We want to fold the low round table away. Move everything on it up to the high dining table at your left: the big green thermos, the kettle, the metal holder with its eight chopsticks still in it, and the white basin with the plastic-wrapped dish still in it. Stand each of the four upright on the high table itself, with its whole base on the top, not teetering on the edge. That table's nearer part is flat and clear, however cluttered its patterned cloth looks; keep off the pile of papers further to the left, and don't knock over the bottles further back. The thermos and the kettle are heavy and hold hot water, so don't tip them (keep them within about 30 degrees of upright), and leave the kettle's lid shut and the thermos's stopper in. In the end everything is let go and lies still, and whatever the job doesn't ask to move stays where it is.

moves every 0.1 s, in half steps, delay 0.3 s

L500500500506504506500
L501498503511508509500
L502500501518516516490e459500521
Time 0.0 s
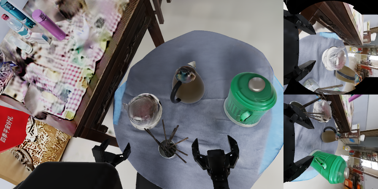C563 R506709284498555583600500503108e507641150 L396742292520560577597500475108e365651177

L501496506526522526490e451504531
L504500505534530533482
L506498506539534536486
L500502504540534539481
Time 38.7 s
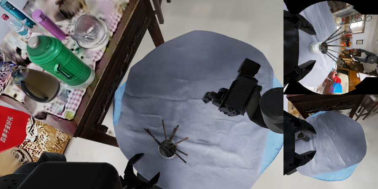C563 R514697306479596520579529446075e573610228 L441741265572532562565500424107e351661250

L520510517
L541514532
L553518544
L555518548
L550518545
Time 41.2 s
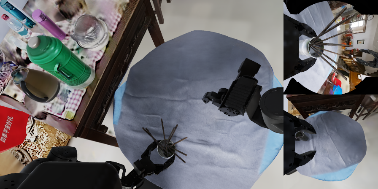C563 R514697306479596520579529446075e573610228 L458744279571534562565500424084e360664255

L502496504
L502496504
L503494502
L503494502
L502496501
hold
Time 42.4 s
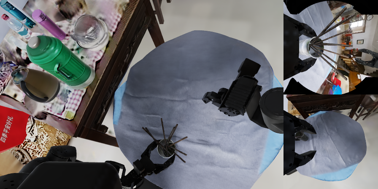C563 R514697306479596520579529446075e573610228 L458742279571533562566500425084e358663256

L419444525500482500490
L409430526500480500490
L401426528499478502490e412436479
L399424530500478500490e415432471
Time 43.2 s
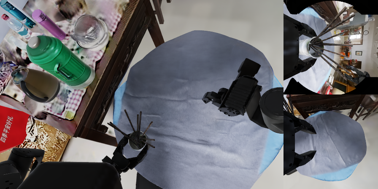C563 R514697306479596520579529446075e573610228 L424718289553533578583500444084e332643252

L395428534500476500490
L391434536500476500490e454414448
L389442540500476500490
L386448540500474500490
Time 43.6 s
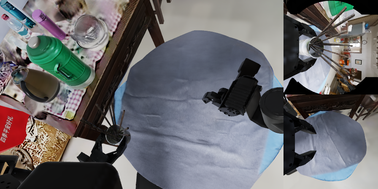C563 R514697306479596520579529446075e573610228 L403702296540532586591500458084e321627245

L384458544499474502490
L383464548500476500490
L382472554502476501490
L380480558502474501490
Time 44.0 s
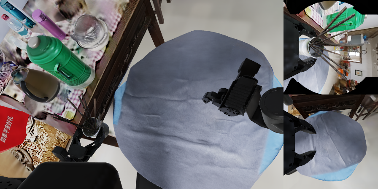C563 R514697306479596520579529446075e573610228 L380692304523533591597500475084e315612237

L379490559502474501490
L381496560501476503490
L387504557501476503490
L394508554503478502490
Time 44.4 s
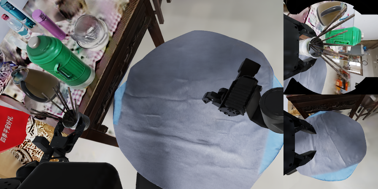C563 R514697306479596520579529446075e573610228 L355688315507533594600499494084e313604233

L423522542502484501490
L445534532502488501490
L475536518
L491536506
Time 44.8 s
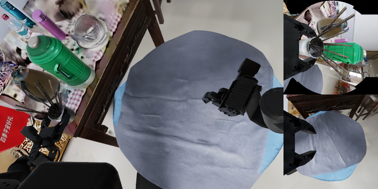C563 R514697306479596520579529446075e573610228 L334691325491533594600500509084e313604234

L497530501
L497526498
L497514498
L499508497
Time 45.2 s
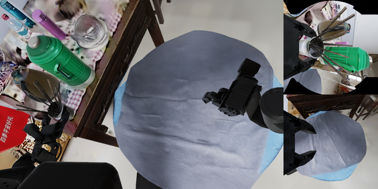C563 R514697306479596520579529446075e573610228 L331697328489532594599500512084e314610237

L499504497
L499504497
L499504497
L499504497
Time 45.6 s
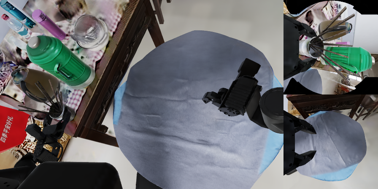C563 R514697306479596520579529446075e573610228 L331698328489532594599500512084e315611238

L499504497
L498504499
L498504499
hold
L498504499500500500525
L498504499500500500525
L501502498497500501523
L502498501500500500512
L498494503
hold
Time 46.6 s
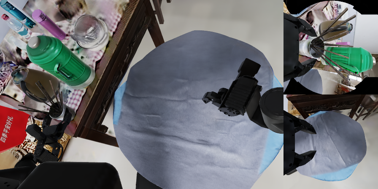C563 R514697306479596520579529446075e573610228 L331700327489533594599500512105e315612238

hold
hold
L503496488
L504490474
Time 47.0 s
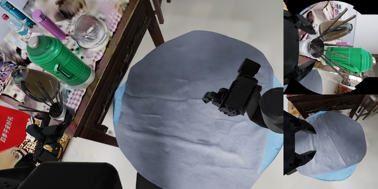C563 R514697306479596520579529446075e573610228 L330699328489532594599500512109e314611238

L503484450
L503480434
L504480420
L504478418
L501482426
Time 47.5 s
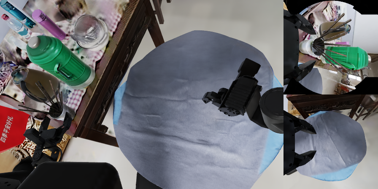C563 R514697306479596520579529446075e573610228 L332695320489532594599500511109e314608235

L501486437
L500490458
L499494471
L497496486
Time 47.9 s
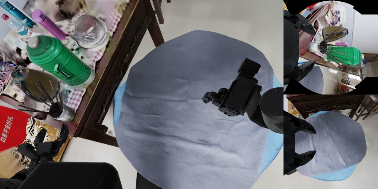C563 R514697306479596520579529446075e573610228 L334690305489532594599500511109e313604232

L497500493
hold
hold
hold
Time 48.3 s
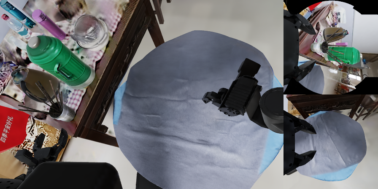C563 R514697306479596520579529446075e573610228 L334690302489532594599500511109e313603231

hold
hold
hold
hold
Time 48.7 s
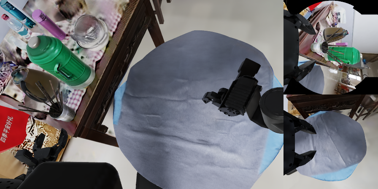C563 R514697306479596520579529446075e573610228 L334690302489532594599500512109e313603231

hold
hold
hold
hold
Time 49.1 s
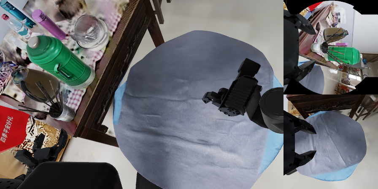C563 R514697306479596520579529446075e573610228 L334690302489532594599500512109e313603231

hold
hold
hold
hold
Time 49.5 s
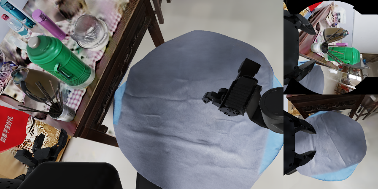C563 R514697306479596520579529446075e573610228 L334690302489532594599500512109e313603231

done
